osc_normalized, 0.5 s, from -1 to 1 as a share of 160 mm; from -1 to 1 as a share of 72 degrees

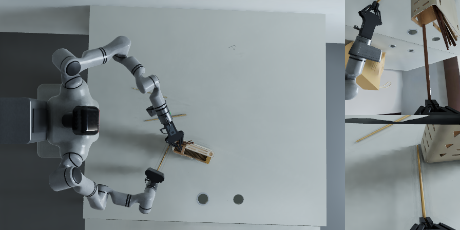R 349 -284 41, 15 31 -94, 91 -42 0, 5. L 455 -123 378, 41 -86 -30, 90 44 -2, 4. Camera 363 2 1999, 4 1 -100, 100 0 4

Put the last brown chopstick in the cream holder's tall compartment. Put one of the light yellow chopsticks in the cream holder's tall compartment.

[0.000, 0.000, 0.000, 0.000, 0.000, 0.000, 1.00, 0.052, 0.019, -0.013, -0.014, -0.009, 0.025, 1.00]
